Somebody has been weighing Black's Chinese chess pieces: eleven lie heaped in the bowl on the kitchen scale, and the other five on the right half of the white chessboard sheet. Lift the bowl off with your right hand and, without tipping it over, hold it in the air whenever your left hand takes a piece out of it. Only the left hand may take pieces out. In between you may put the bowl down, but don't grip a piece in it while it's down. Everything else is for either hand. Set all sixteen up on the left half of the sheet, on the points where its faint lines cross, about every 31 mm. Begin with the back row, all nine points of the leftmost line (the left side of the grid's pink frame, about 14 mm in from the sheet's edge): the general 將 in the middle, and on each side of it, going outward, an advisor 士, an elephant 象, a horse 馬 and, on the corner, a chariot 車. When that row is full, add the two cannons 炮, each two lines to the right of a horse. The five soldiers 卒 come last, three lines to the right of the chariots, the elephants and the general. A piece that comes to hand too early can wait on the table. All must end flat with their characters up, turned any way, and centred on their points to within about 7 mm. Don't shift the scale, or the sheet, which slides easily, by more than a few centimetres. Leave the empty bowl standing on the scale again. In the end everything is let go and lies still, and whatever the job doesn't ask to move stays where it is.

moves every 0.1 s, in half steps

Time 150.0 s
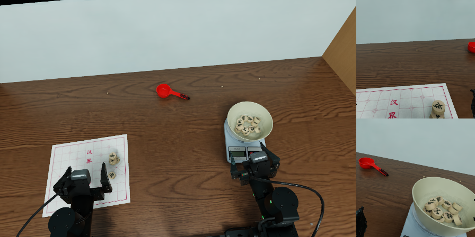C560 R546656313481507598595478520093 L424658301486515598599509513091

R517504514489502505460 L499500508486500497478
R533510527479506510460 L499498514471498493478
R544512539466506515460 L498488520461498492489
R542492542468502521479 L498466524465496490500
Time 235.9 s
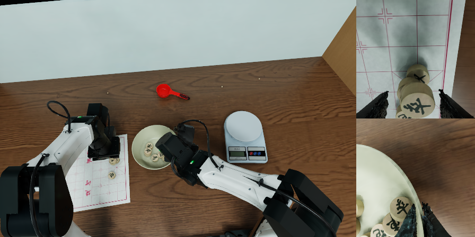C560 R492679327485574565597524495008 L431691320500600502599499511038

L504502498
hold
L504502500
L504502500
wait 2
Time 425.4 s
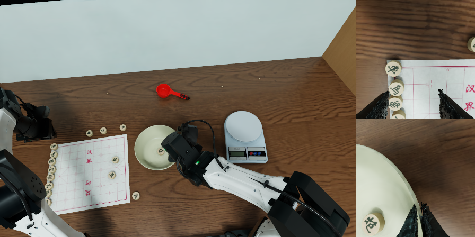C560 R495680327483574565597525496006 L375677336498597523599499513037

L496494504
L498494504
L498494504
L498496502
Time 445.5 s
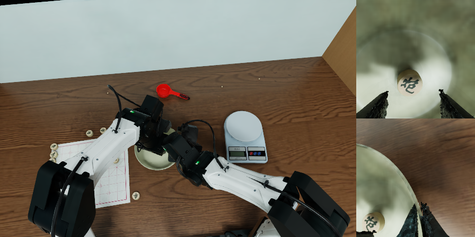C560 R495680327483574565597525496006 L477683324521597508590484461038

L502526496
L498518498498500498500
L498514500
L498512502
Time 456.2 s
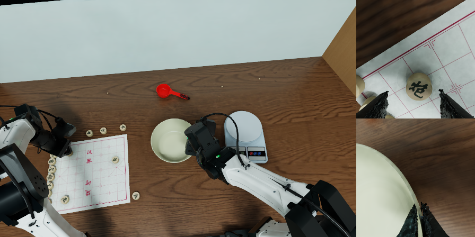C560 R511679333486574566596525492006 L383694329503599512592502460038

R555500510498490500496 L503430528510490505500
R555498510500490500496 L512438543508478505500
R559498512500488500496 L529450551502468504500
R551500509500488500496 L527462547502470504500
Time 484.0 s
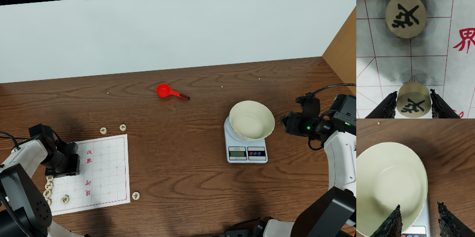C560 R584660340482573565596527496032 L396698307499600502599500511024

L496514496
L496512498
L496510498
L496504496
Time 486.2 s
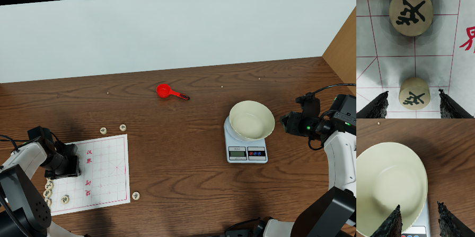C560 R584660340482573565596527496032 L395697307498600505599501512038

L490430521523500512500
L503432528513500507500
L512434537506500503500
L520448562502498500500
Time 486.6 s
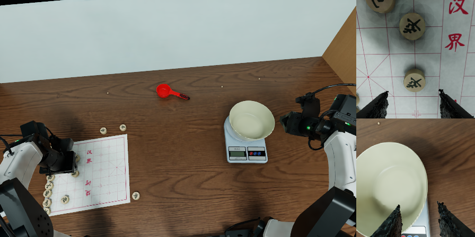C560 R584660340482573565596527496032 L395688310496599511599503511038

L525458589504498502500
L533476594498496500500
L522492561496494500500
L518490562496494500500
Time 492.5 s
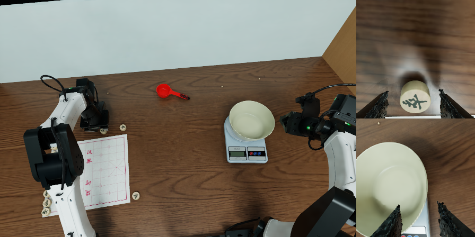C560 R584660340482573565596527496032 L414699353500600504599500511038

L503518486
L503518486
L503516486
L503512488
L503508492
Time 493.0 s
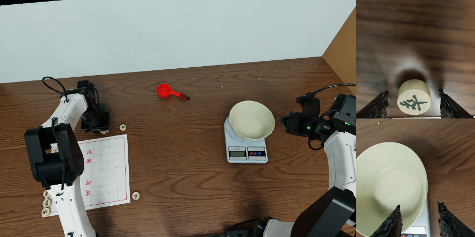C560 R584660340482573565596527496032 L414701351500600503599500511038

L502504496
hold
hold
hold
L500498500500500500495
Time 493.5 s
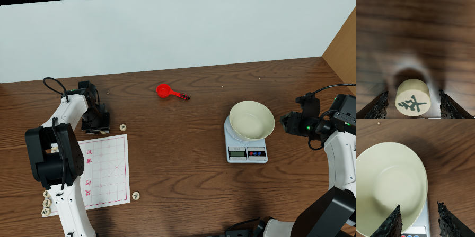C560 R584660340482573565596527496032 L414702351500600502599500511038

L498498502500500500495
L500498502500500500495
L500498502500500500495
L500498502500500500495
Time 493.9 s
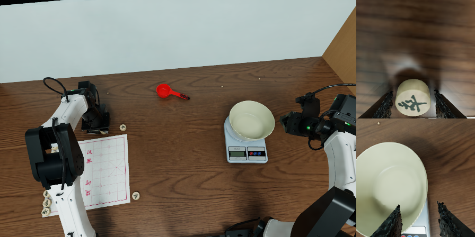C560 R584660340482573565596527496032 L414702351500600502599500511030

L500498502500500500495
L500498502500500500495
L500498502500500500495
L500498504502500500495
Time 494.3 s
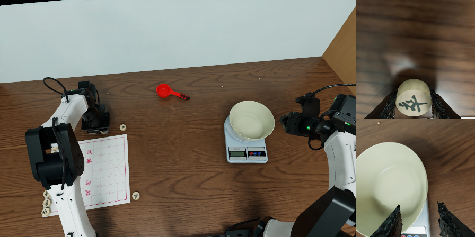C560 R584660340482573565596527496032 L414702351500600502599500511025

L500498504502500500495
L498498502500500500495
L500498502500500500508
L497478510506500501500
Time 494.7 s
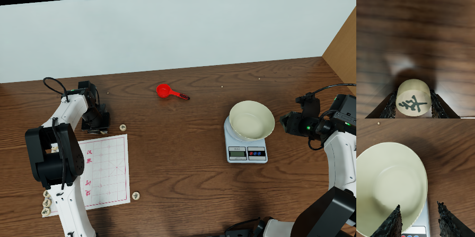C560 R584660340482573565596527496032 L414702351500600502599500511024

L497460514512500501500
L496440520516500502500
L496422524520500502500
L481404512520500502500
L468390501516500502500
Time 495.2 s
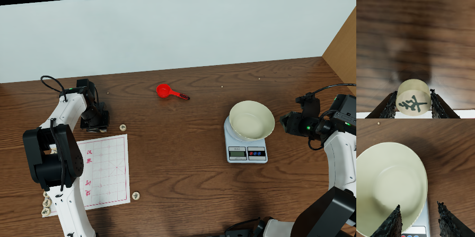C560 R584660340482573565596527496032 L414697351500600504599500511024

L450408481512500501500
L429432471508500501500
L418454454502500498500
L422470440498502498500
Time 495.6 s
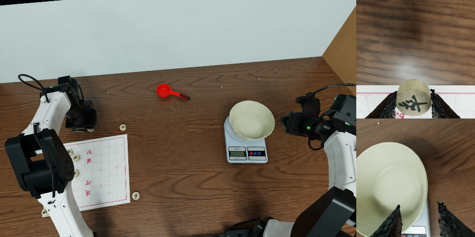C560 R584660340482573565596527496032 L404690347499600505599500514024

L426476436496506498500
L432474437496506498500
L445490448498506498500
L458504460500506500500
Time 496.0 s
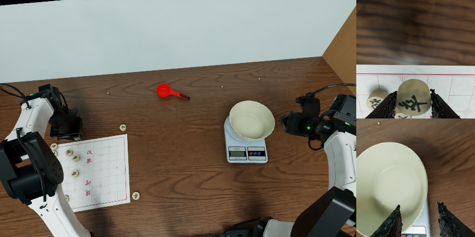C560 R584660340482573565596527496032 L393692339500600500599500515024

L475506469502506500500
L486510482504506500500
L491510487504506498500
L493510489
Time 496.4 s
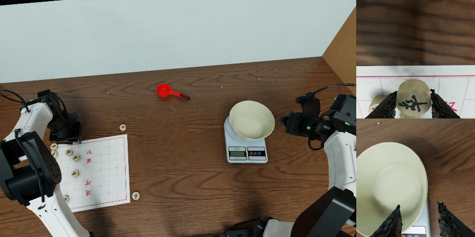C560 R584660340482573565596527496032 L391696337500600500599500512024

L493510489
L493508487
L495510487
L495512487
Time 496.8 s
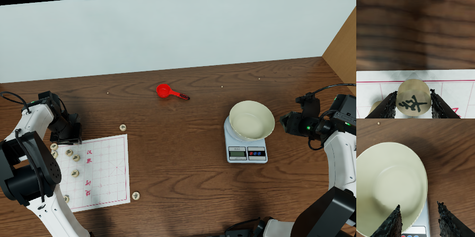C560 R584660340482573565596527496032 L391697337500600501599500512024

L495512487
L495516485
L495520485
L496518483
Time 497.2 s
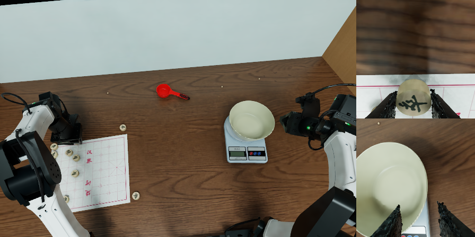C560 R584660340482573565596527496032 L391698338499600502599501512024

L496516483
L496514483
L496512483
L496512483
L496512483
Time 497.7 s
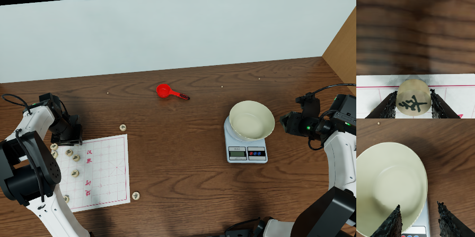C560 R584660340482573565596527496032 L391699337500600501599500512024

L497508488
L501502494
hold
L504498502
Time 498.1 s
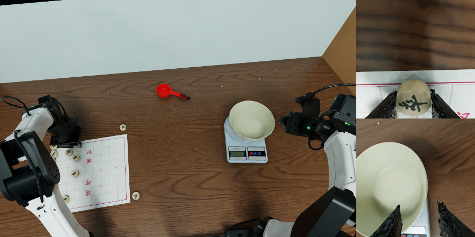C560 R584660340482573565596527496032 L390700335500600500599500511024

L502498502
hold
hold
hold
hold
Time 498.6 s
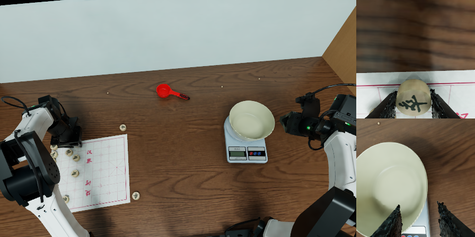C560 R584660340482573565596527496032 L391700336501600501599499511024

L500498500500498502515
L500498500500498502515
L500496500502498502508
hold
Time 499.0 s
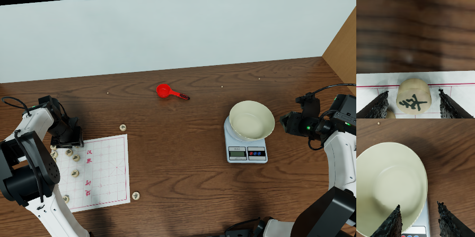C560 R584660340482573565596527496032 L391701335501600501599499511038

L500494500
L498492504
L495472510506500505500
L495452514512500505500
L492432519517500508500
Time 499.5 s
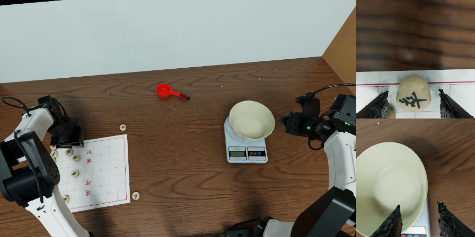C560 R584660340482573565596527496032 L390699336500600503599499511038

L490420523519500510500
L510420523513500507500
L528424523508500503500
L551438535504498502500
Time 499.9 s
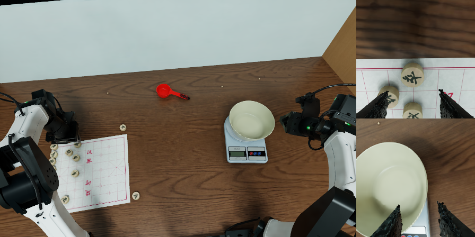C560 R584660340482573565596527496032 L392690337499600506599500512038

L569448549506500503500
L581458550
L555470536
L551474533502496502500
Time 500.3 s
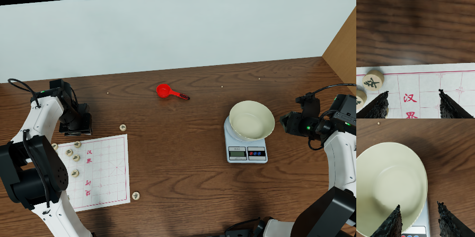C560 R584660340482573565596527496032 L404686342500600507600500510038

L561474536
L570476543500496502500
L559492532
L557502530
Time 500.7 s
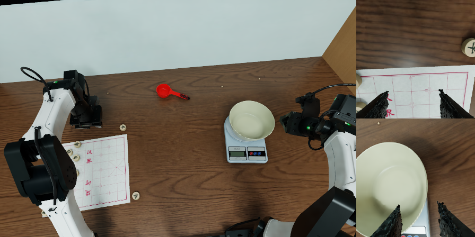C560 R584660340482573565596527496032 L415681347500600508600500509038

L561502530494496499500
L571498537494496499500
L559500532
L556508528496498502500
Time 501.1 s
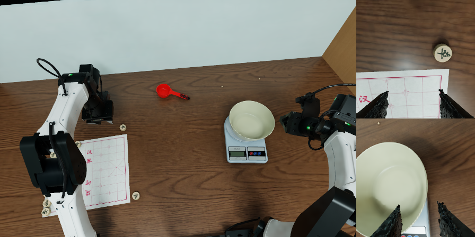C560 R584660340482573565596527496032 L425680351500600506600499510038

L550514523494496501500
L546516527
L544518523
L530512517
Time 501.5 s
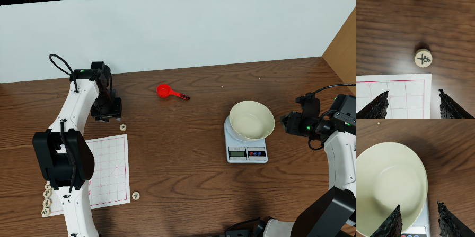C560 R584660340482573565596527496032 L432681354501600504599499511038

L515520512
L505526509
L504532504
L504538502
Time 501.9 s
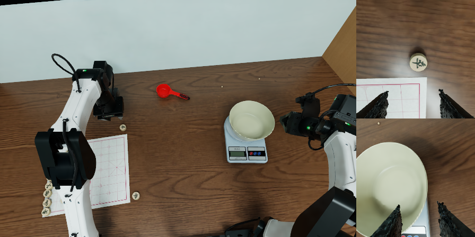C560 R584660340482573565596527496032 L432681355501600506599498512038

L504544496492502501500
L505546494492502501500
L505546494492502501500
L505540494492502501500
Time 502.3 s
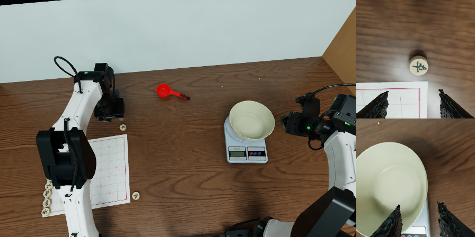C560 R584660340482573565596527496032 L432684355501600505599498512038

L505534494492502501500
L504530496494502501500
L506528497494502501500
L505528494494502501500
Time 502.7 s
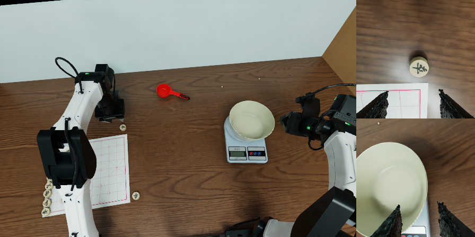C560 R584660340482573565596527496032 L432685356501600505599499512038

L505524494494502501500
L504514496
L504506500
hold
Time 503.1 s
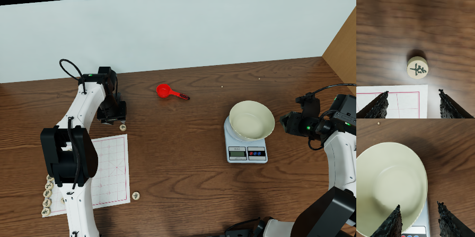C560 R584660340482573565596527496032 L433688355501600502599499511038

hold
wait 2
L502520500
L506536501
L509540495
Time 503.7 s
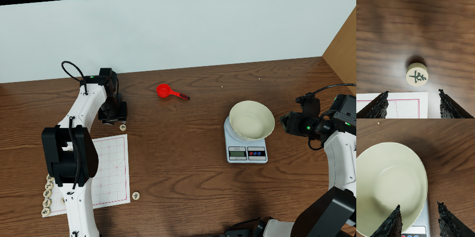C560 R584660340482573565596527496032 L434691356500600504599499511038

L507538491
L503534494
L501532494
L501524494
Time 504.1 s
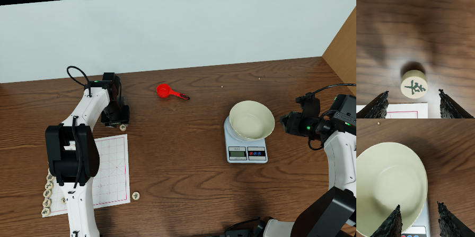C560 R584660340482573565596527496032 L434696355500600503599499510038

L501520494
L500518496
L500520496
L500520496
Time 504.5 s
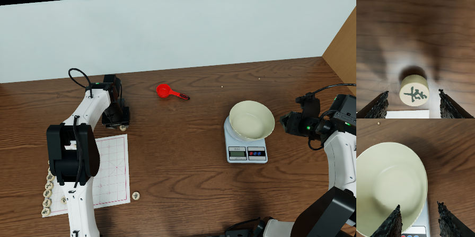C560 R584660340482573565596527496032 L434698355500600503599499510038

L500520496
L500520496
L500516496
L501510494
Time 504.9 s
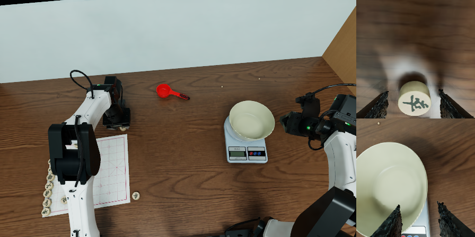C560 R584660340482573565596527496032 L434701355500600503599499510038

L500506496
L500504496
L500504496
L500504496
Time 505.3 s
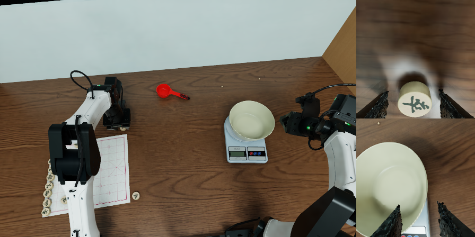C560 R584660340482573565596527496032 L434701355500600503599499510038

hold
hold
hold
hold
L502498500500500500495
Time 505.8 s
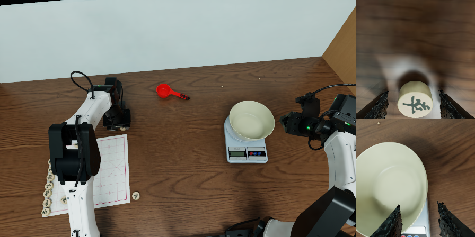C560 R584660340482573565596527496032 L434702355500600502599500511037

L500498502500500500495
L500498502500500500495
L500498502500500500495
L500498502500500500495
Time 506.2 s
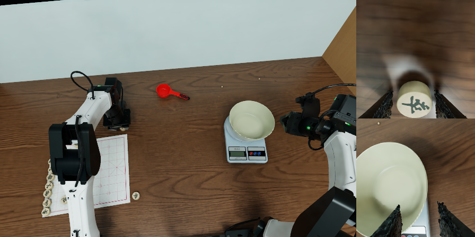C560 R584660340482573565596527496032 L434702355500600502599500511030

L500498502500500500495
L500498502500500500495
L500498502500500500495
L500498504502500500495
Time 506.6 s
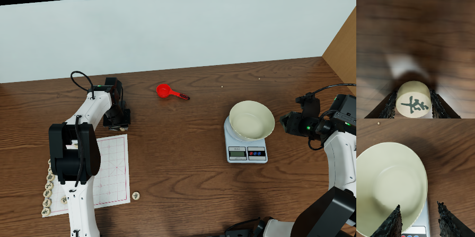C560 R584660340482573565596527496032 L434702355500600502599500511025

L500498504502500500495
L500498502500500500495
L501478508506500501508
L500458516512500501500
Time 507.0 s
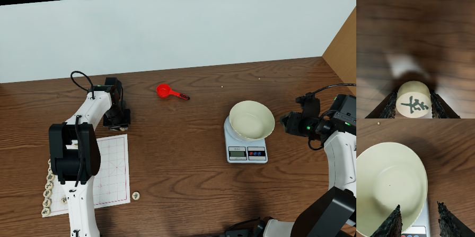C560 R584660340482573565596527496032 L434702355500600502599500511024

L500438520516500500500
L501416526522500500500
L489402505520500500500
L478392484518500500500
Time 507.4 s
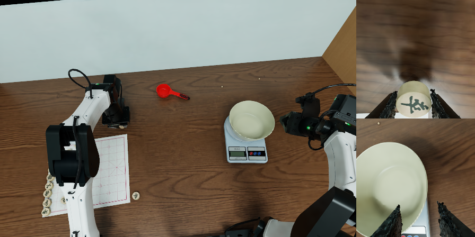C560 R584660340482573565596527496032 L434698356500600505599499511024

L465414452512500499500
L455448427
L446476416500500500500
L458482439
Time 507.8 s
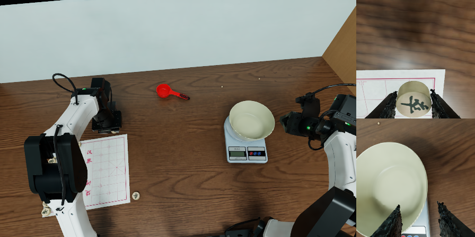C560 R584660340482573565596527496032 L429690345500600507599499513024

L462478442
L460474438504504498500
L451474423
L461474446504504498500
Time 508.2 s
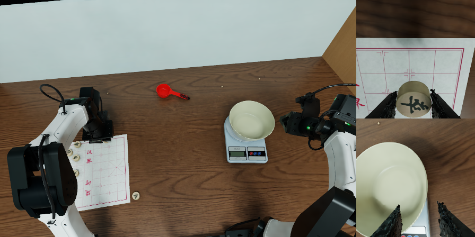C560 R584660340482573565596527496032 L422689335499600505599500514024

L463478444504504498500
L464482436504506498500
L456484419502504498500
L466482442504504498500
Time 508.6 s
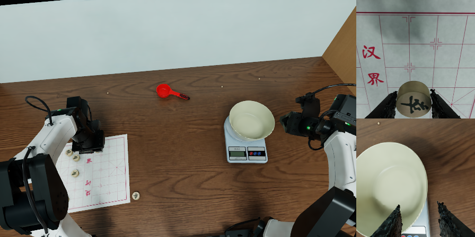C560 R584660340482573565596527496032 L416689324499600503599500514024

L468482442504506498500
L466486434504506498500
L458486421
L468486442506504499500
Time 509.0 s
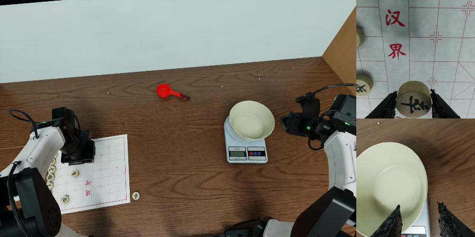C560 R584660340482573565596527496032 L410688314499600502599501514024

L470488443504506498500
L468490435504506498500
L462490422502506498500
L472490441504506498500
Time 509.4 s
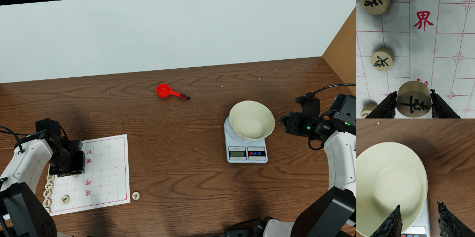C560 R584660340482573565596527496032 L405687305499600501599501515024

L476496443502508498500
L478500441502508498500
L478502439502506498500
L481500450504506498500
